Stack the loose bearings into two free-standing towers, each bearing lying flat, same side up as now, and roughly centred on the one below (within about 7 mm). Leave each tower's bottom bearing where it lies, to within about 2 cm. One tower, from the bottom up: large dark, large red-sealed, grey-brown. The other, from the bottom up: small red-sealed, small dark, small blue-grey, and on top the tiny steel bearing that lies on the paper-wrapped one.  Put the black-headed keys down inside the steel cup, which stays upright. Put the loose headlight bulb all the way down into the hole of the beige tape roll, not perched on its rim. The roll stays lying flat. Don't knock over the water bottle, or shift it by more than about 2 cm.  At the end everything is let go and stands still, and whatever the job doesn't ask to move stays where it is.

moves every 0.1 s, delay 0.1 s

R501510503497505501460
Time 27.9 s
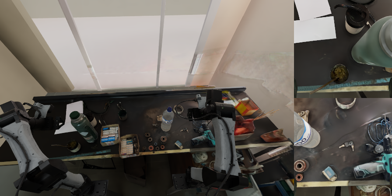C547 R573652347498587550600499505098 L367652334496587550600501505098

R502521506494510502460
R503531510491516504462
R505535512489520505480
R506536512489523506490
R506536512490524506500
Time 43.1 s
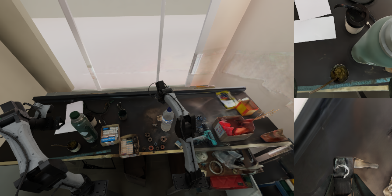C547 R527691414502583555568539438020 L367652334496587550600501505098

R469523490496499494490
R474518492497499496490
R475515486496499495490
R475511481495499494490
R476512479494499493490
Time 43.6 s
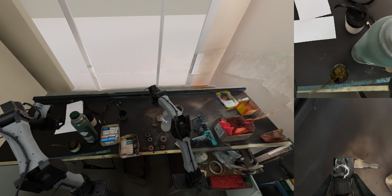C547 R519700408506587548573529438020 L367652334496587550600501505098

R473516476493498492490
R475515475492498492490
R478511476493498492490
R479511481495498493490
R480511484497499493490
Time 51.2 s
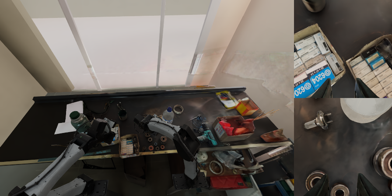C547 R514708349529589535580497440031 L445689336523582553592499461027

R524488480502501505500 L523508519503500500500
R532489475500500505500 L531510524503501500500
R521488482501500505500 L521505517
R524490486499500505500 L523501519503500499500
R530494487496499505500 L528497525506501498500
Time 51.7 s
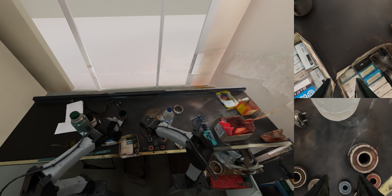C547 R523707341526590535580500439031 L453696342523583551591499459027

R539495485495499506500 L535500530506502498500
R526493489497497506500 L524498521504501499500
R511494493498496505500 L525497522504501499500
R501497496499496503500 L530496526506502498500
R500498497500497503500 L537500531506503498500
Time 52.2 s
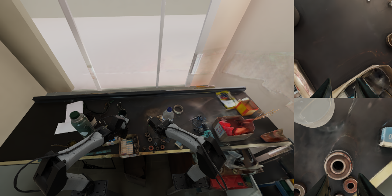C547 R533706339523592530579500439031 L464700351527581553590499456027

R501497497500498503500 L525499521504502499500
R501497497 L526498522504502499500
R501496498 L530497527506502498500
R501497499 L538500531506503497500
L526500521504502499500
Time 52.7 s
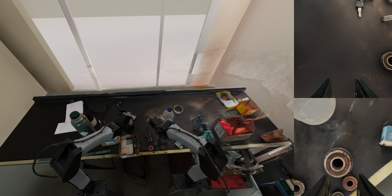C547 R533705338521593531580502441031 L475706360529580553588499453027

L527500522504503499500
L532498526505503498500
L538502531506504498500
L528501521504504499500
L528502521504504499500
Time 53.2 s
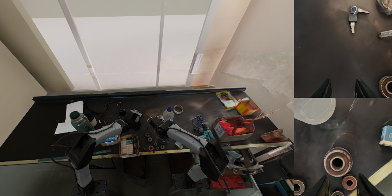C547 R533705338520593530581502441031 L484711368531579553587499450027

L533501524505505498500
L538505527505505497500
L529504519504505498500
L526504516504505499500
L526501517504504498500
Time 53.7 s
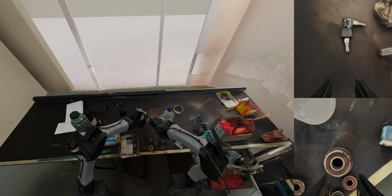C547 R533705338520593530580502441031 L492717376532578553585500448027

L527502517504504498500
L524504513503504498500
L520501510503504498500
R500502500500501499500 L516500507503504498500
R500504500499501499500 L513499505503503498500
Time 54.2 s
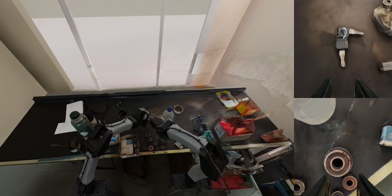C547 R533705338520593530580502441031 L497721380534578553584500446027

R500505499498500498500 L511500504503503498500
R500507499498500498500 L510502503502503499500
R501508499498500497500 L509505501502503500500
R501510499497500497500 L508508501
R500509499497500497500 L508505500
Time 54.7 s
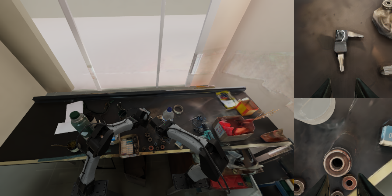C547 R533705338521593530580502441031 L498722381535576554584500446027

R500509500497500497500 L506505499
R500508500498500497500 L506503499
R500507500498500498500 L506503498
R500506500 L506503498
R500506500 L506504498
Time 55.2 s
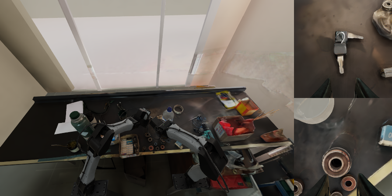C547 R534706338521593529581500441031 L498722381536576554584500445027

R500505500 L505503499
R500503500 L503501500
hold
L501497501
L501497501
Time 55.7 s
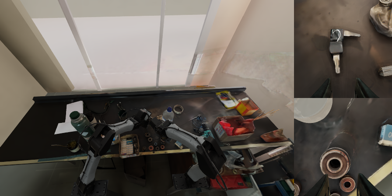C547 R534708338523593528580498441031 L499724381536576554583501444027

L501497501
L501498501
L501498501
L501498501
L501498501
L501498501
L504497512501498499500
L507496522501497498500
L505498520501497498500
L500507516499496500500
L497512514498496500500
L496513512498496500500
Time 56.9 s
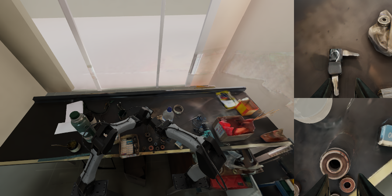C547 R534708338523593528580498441031 L504723387538574556583500444027

L494513508498496501500
L492508507499496500500
L492503507500497500500
L493501507500497500500
L492502506499497500500
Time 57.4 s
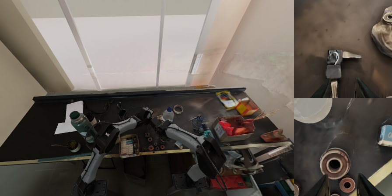C547 R534708338523593528580498441031 L504726387537574556583500444027

L492502506499497500500
L492502506499497500500
L492506505499497500500
L492509502499497501500
L495511499
L496512497498499501500
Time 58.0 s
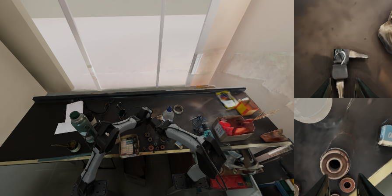C547 R534708338523593528580498441031 L503727389536574556584500446027

L494514496
L494515495498499502500
L495515495
L494516495498499502500
L493517494497499502500
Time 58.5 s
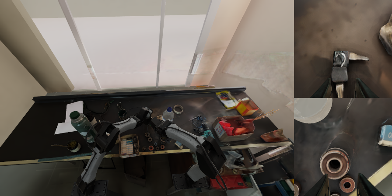C547 R534708338523593528580498441031 L503728389537574557584499446027

L493516494497500503500
L493514494497500502500
L493513494498500502500
L493512494498499502500
L493513494497499503500
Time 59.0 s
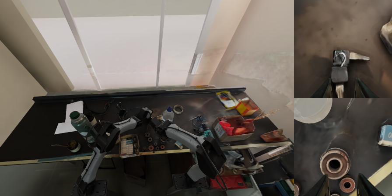C547 R534708338523593528580498441031 L503729389536574556584499446027

L494509495498500502500
L496506497
L497504498
L497504498
L497504498
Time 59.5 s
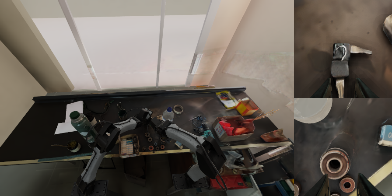C547 R534708338523593528580498441031 L502731388536575556584499446027

L497504498
L497504498
L497504498
L497504498
L497503498
L497503498
L498503498
L498503499
L498503499
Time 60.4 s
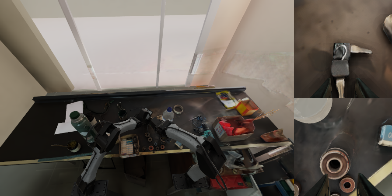C547 R534708338523593528580498441031 L502731388536575556584500446027

L499502499
L499502499
L499502500
L499502500
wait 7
L499501500500499500473
L499502500500499500473
L504501496499501499492
L507501495499502500493
L506501495499502500493
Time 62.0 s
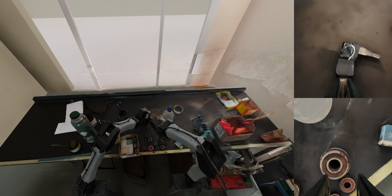C547 R534708338523593528580498441031 L500731389534575557585501448008

L505501496
L505492500501501498493
L507482503503501497493
L508470504503501497493
L509459505504501496493
L506449506505502497493
L505441508506503497493
L498432511507507501493
L493423515509511504493
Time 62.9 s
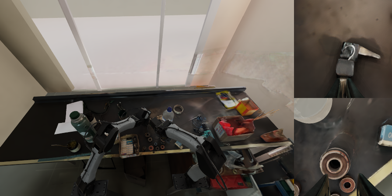C547 R534708338523593528580498441031 L497729384529582549584502446008

L499425520512510500493
L505428526516506495493
L512430527517503491493
L514431524516502490493
L514431524515501490493
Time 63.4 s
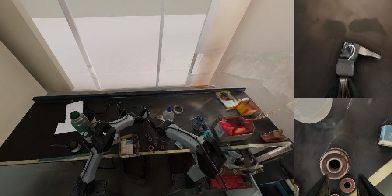C547 R534708338523593528580498441031 L493728383526586543579507439008

L514431524515501490493
L501427522515506497493
L485433516512511505493
L472450510508514513493
L469466507507516517493
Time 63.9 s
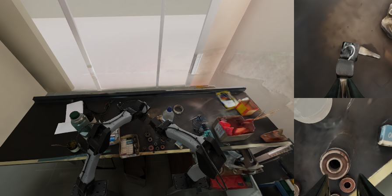C547 R534708338523593528580498441031 L490707388528582550574515434008

L470475505506517519493
L470475505507518520493
L470471507509518520493
L468469508510518520493
L466470509511517521493
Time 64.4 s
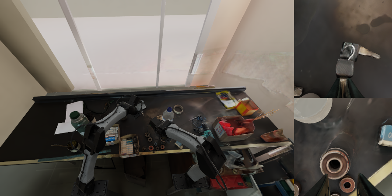C547 R534708338523593528580498441031 L478701388519586547551532420008

L466472509511517521493
L464479507509517522493
L463484504507517523493
L463485504507517523493
L463486504507517523493
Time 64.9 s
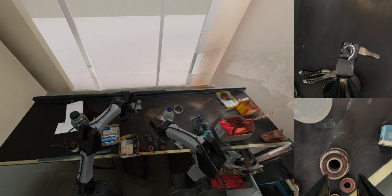C547 R534708338523593528580498441031 L466693390510585552523549416008

L464489503506517524493
L464493502505518524493
L467492503504518524493
L470489505504518524493
L477490504502518524493
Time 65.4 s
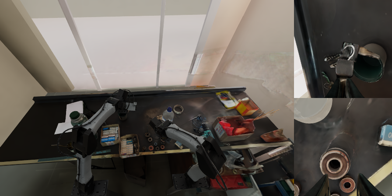C547 R534708338523593528580498441031 L454688392501582557490557418008

L483492502500519524493
L487500506496516523493
L489512509492513523493
L487525514489510524493
L485538515486508526493
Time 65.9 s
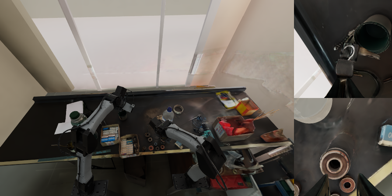C547 R534708338523593528580498441031 L449684392491585552459545421008

L487539515489505521493
L490533514494503515493
L491529510496501511493
L492526508496500509493
L493526507496499508493
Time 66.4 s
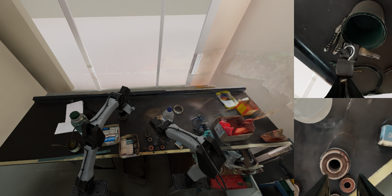C547 R534708338523593528580498441031 L447692396480586546448530420008

L493527506495499507493
L494528505495499507493
L494527505495499507493
L494527505495498507493
L494525504496498506493
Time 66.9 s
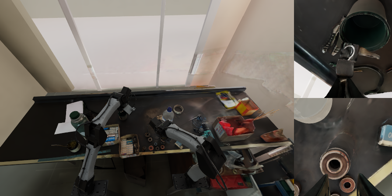C547 R534708338523593528580498441031 L446695397477587544446526420008

L495522503497498505493
L495519502497499504493
L495519502497499504493
L495520501497499504493
L495520501497498504493
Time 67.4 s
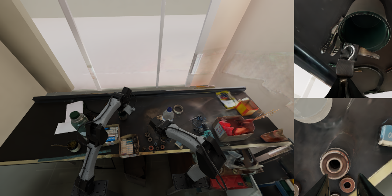C547 R534708338523593528580498441031 L446696398476586544446526420008

L495520500497498504493
L496518499496499503493
L497511499498499502493
L499503499
hold
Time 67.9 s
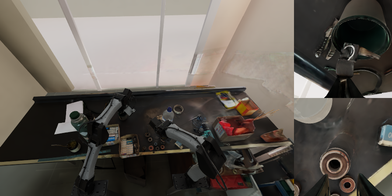C547 R534708338523593528580498441031 L444701398472587541446521419008

L501498500
L501498500
L501498500
L501497500
L501497500
L501497500
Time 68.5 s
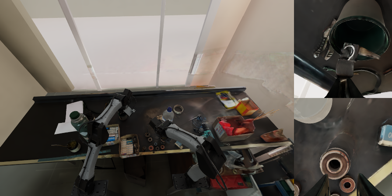C547 R534708338523593528580498441031 L444702398472587541446521419008

L501497500
L501497500
L499494501
L497492503502500498493
L497488503503500498493
L497485502504500498493
L497486500503501498493
L498484500503501498493
L498481500503501498493
L499481500503501498493
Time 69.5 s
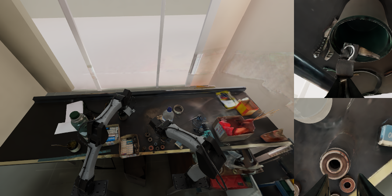C547 R534708338523593528580498441030 L444703398472587541446522418008

L499482500503501498493
L499482500503501498493
L499492500502501498493
L500508500
L501523499
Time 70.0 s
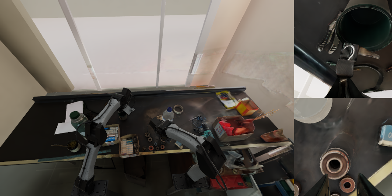C547 R534708338523593528580498441030 L443699399473585546447527420008

L501531498
L501530498
L501527499
L501519498
L501516498
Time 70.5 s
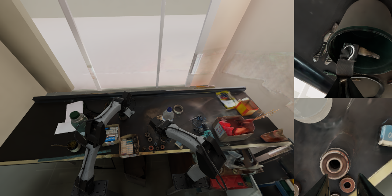C547 R534708338523593528580498441030 L443709399473586544447525419008

L501515499
L501512498
L501512497497500501493
L501511498
L501512499
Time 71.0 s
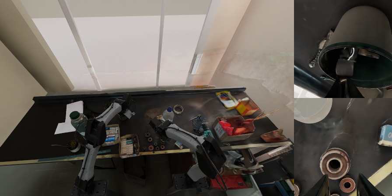C547 R534708338523593528580498441030 L443712399473586544447525419008

L501515498497501501493
L501519498496501501493
L501521497496500501493
L501520498496500501493
L501520497496500501493
L501520497496501501493
L501520498496501501493
L501519497496500501493
L501518498496500501493
